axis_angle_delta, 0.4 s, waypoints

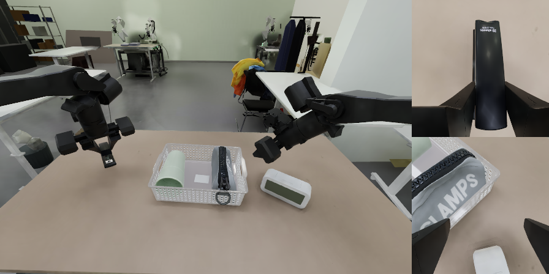R 451 -177 142, 44 42 -80, 65 -76 -4, 75. L 465 321 131, 26 18 -95, 58 -82 1, 24. Camera 33 13 468, 83 -2 -56, -1 -100 1

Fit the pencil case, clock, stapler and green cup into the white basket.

right position: -7.7 -11.8 -3.9; rotation: -0.26 -0.22 0.94 13.7; gripper: 7.5
left position: 0.1 -1.0 0.2; rotation: -0.12 -0.29 -0.95 1.5; gripper: 0.3
